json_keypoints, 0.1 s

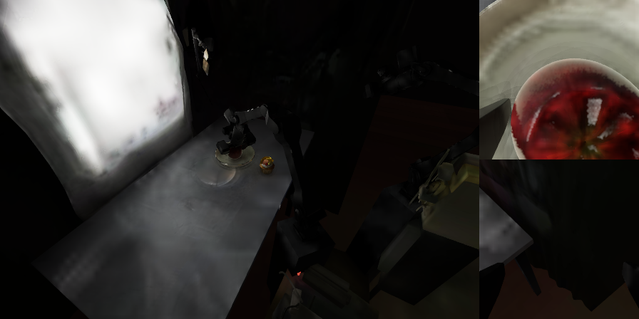R 349 -252 295, 77 -1 -63, -1 -100 0, 86. L 486 346 33, 36 6 -93, 20 -98 1, 86. Camera -319 601 645, 74 -26 -62, -33 -94 0
{"right": {"points": [256.1, -250.7, 370.6, 349.6, -199.5, 294.3, 348.1, -305.2, 294.8]}, "left": {"points": [443.0, 338.9, 144.4, 496.9, 294.3, 33.5, 476.0, 398.0, 32.1]}}

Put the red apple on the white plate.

{"right": {"points": [256.0, -250.7, 370.6, 349.6, -199.4, 294.4, 348.1, -305.4, 294.9]}, "left": {"points": [443.8, 335.8, 145.7, 497.5, 292.2, 34.2, 476.5, 396.1, 33.9]}}
